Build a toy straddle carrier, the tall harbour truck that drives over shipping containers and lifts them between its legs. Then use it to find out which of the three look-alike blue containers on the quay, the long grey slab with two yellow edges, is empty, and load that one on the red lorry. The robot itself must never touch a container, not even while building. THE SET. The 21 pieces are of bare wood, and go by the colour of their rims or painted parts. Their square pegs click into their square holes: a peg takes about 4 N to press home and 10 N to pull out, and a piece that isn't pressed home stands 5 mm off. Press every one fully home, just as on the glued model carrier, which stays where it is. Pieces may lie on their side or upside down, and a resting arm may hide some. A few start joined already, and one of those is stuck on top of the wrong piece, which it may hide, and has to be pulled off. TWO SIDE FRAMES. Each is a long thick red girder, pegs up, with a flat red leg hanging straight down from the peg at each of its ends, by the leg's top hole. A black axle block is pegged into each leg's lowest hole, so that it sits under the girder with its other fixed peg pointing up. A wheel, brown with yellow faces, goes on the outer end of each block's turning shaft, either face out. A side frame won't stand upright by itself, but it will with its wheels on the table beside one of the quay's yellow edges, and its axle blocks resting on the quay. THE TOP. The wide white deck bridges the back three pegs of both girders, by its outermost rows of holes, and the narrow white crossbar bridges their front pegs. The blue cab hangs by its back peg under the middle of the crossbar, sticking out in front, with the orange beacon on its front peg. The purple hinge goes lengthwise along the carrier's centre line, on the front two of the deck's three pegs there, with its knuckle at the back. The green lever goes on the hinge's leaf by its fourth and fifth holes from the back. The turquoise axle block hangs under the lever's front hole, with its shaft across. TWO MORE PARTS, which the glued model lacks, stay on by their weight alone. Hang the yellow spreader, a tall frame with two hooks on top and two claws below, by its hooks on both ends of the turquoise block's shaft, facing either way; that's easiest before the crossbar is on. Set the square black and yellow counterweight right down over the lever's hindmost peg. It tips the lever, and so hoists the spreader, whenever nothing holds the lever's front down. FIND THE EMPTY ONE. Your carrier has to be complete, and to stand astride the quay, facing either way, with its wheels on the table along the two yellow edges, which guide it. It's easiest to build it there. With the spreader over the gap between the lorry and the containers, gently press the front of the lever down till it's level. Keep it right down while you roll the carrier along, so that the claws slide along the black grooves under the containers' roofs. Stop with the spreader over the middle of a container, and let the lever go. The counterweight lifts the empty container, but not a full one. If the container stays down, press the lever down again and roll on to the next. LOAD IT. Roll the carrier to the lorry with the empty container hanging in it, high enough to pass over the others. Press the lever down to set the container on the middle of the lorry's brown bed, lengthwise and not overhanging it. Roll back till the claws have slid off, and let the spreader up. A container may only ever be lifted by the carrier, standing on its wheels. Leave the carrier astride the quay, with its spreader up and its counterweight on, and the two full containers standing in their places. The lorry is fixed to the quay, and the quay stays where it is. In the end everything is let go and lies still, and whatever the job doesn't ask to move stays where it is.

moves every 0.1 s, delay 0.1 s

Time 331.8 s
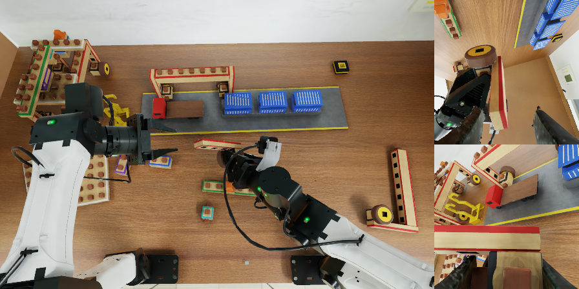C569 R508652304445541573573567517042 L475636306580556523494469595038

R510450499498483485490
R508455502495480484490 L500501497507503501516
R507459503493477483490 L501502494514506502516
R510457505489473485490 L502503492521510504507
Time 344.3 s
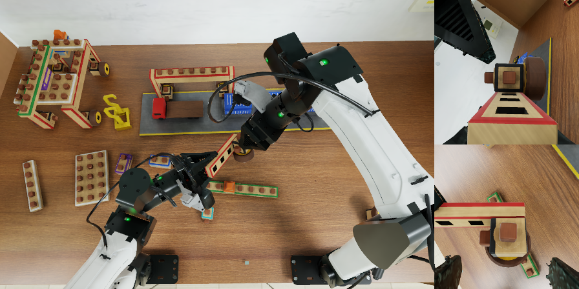C569 R518638308455589493556535575064 L498644297586509551522582448030

R563509489502510494500 L500496502
R569520488501512492500 L500498501
R574528487499515490500
R577530487499517490500
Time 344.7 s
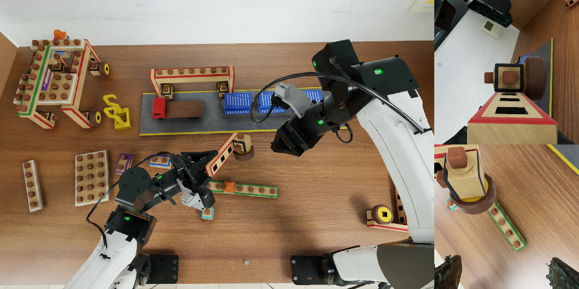C569 R538639305458591500568531567064 L499643297586509551522583448030

R579532486498519490500
R579533485498520490500
R578536484495520490500
R579539483493520490500
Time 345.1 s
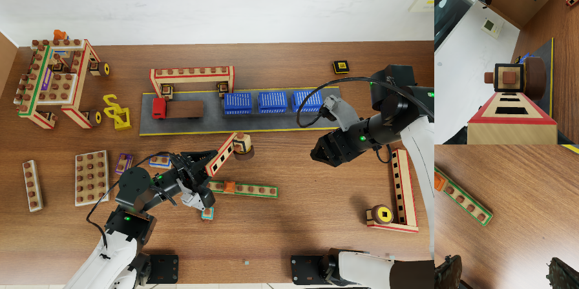C569 R564647302466594508585526546064 L498643297585509551522583448030

R578538482492520491500
R578537481491520492500
R578535483491518493500
R578535484491517493500
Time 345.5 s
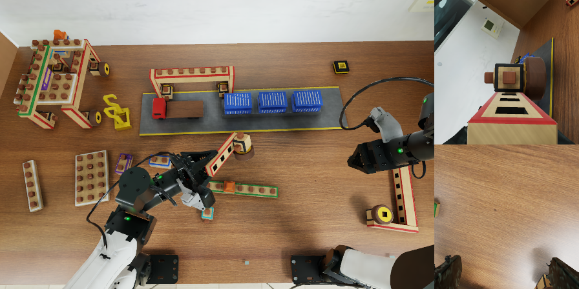C569 R590656299477597512596521519064 L498643297585509551522583448030

R572534483491514495500
R568531484491512495500
R563528487492509496500
R559525488493507496500
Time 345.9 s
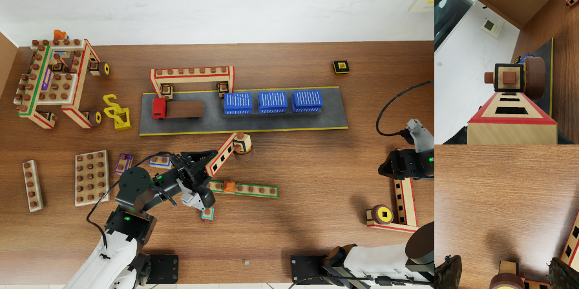C569 R614666295483598508598518498064 L498643297586509551522583448030

R552525488493505497500
R548525488493504497500
R541525490494503498500
R535526490494502498500
